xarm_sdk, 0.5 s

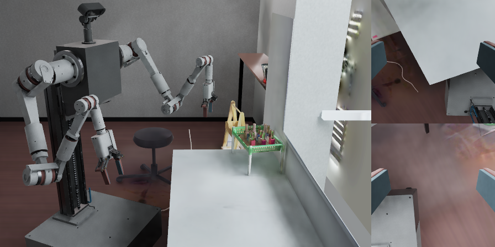R 448 -418 246, 24 -1 -97, -4 -100 0, 78. L 522 411 263, 0 2 -100, 1 -100 -2, 78. Base. Camera 1211 -1478 943, -38 86 -34, 92 40 0
right.set_servo_cartesian([448.5, -418.3, 245.7, -179.8, -14.2, -2.6])
right.set_gripper_position(850)
left.set_servo_cartesian([522.2, 411.0, 263.4, -178.8, 0.2, 0.5])
left.set_gripper_position(850)
base.move(0.0, 0.0, 0.0)

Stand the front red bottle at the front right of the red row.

right.set_servo_cartesian([448.3, -418.4, 245.8, -179.9, -14.2, -2.5])
left.set_servo_cartesian([522.3, 411.0, 263.5, -178.8, 0.3, 0.5])
base.move(24.3, -5.9, -0.2)
